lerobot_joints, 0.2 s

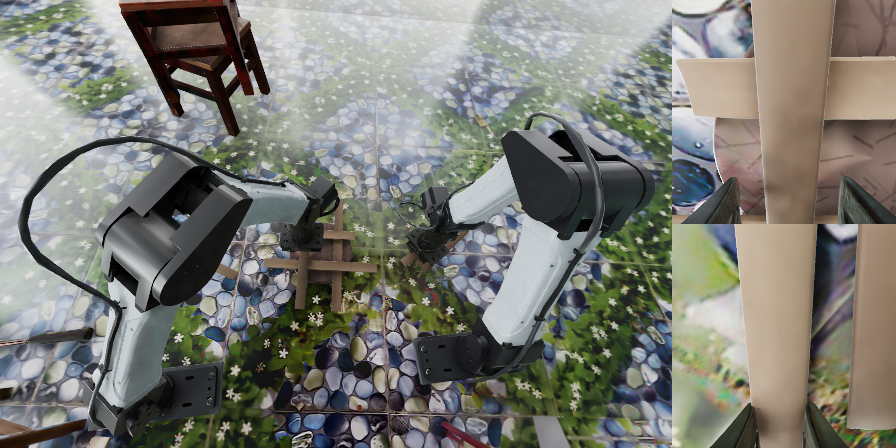R joints -2 126 41 -5 0 58, 257 -296 15, 0 1 -100, -87 -50 0, 24. L joints -42 135 80 -36 0 -35, 290 25 58, -1 1 -100, -13 -99 -1, 49. Camera 55 0 724, 40 -9 -91, -11 -99 5
{"right_j1.pos": -1.7, "right_j2.pos": 125.8, "right_j3.pos": 41.1, "right_j4.pos": -5.5, "right_j5.pos": -0.5, "right_j6.pos": 58.4, "right_grip.pos": 24, "left_j1.pos": -42.4, "left_j2.pos": 134.8, "left_j3.pos": 79.9, "left_j4.pos": -35.7, "left_j5.pos": 0.1, "left_j6.pos": -34.7, "left_grip.pos": 49}

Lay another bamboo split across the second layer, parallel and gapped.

{"right_j1.pos": -1.6, "right_j2.pos": 118.7, "right_j3.pos": 40.6, "right_j4.pos": -12.3, "right_j5.pos": -0.5, "right_j6.pos": 58.4, "right_grip.pos": 0, "left_j1.pos": -41.2, "left_j2.pos": 129.9, "left_j3.pos": 78.8, "left_j4.pos": -38.9, "left_j5.pos": 0.1, "left_j6.pos": -35.6, "left_grip.pos": 51}
